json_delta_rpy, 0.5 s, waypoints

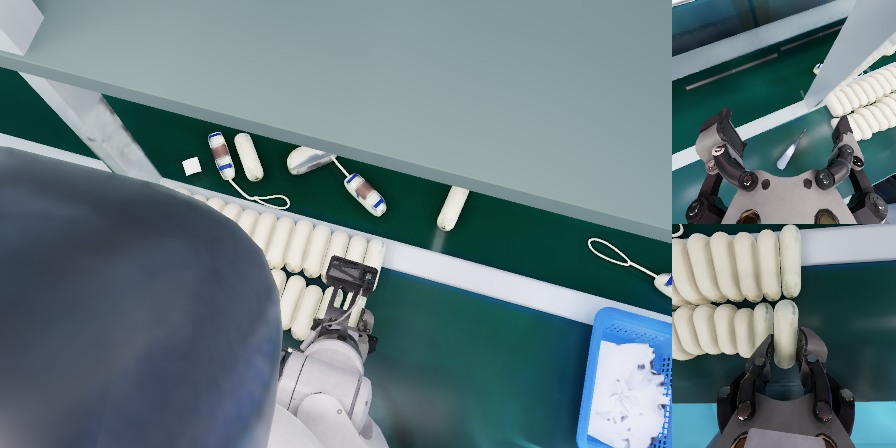R 265 -90 77, 50 -1 -86, -3 -100 0, 29. L 362 448 232, 77 -31 -57, -37 -93 1, 121. Camera 149 -101 961, 28 8 -96, 27 -96 0

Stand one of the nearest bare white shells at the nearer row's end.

{"right": {"position": {"x": 1.0, "y": -0.7, "z": -39.8}, "rotation": {"roll": 0.4, "pitch": 0.4, "yaw": -0.4}, "grip": 0.00}}
